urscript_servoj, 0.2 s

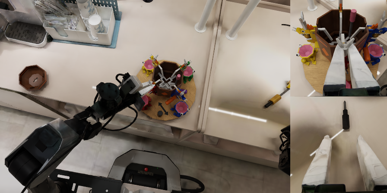R joints -26 126 -35 -56 -13 7, 389 -564 36, 59 -53 -61, -66 -75 0, 34. L joints -29 111 -51 -44 -16 6, 413 51 211, 66 -67 -34, -71 -70 -1, 10. Camera 164 24 935, 27 5 -96, 17 -99 0
servoj([-0.4557, 2.1987, -0.6039, -0.9841, -0.2302, 0.1278]) # right
rq_move(166) # right
servoj([-0.5058, 1.9407, -0.8908, -0.7632, -0.2714, 0.1049]) # left
rq_move(230) # left

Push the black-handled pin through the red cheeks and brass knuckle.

servoj([-0.4726, 2.2022, -0.6044, -0.9876, -0.2311, 0.1275]) # right
rq_move(165) # right
rq_move(255) # left
